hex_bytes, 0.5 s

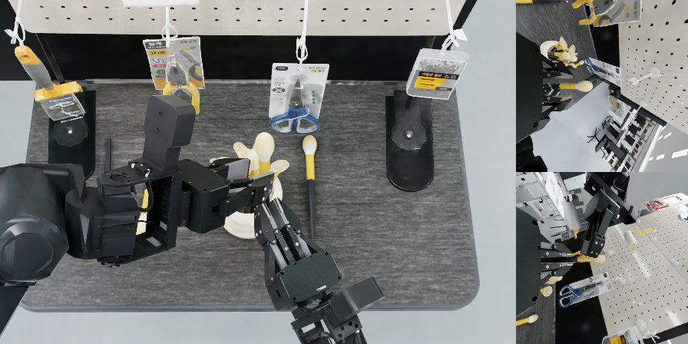R 16 892 319, -43 -15 89, 84 30 46, 12. L -7 838 348, 69 55 47, 71 -39 -59, 37. Camera 1143, 0 92 39, 100 0 0

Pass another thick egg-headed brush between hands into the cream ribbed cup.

800800800800800800FFF7ED7E08F0800800800A72
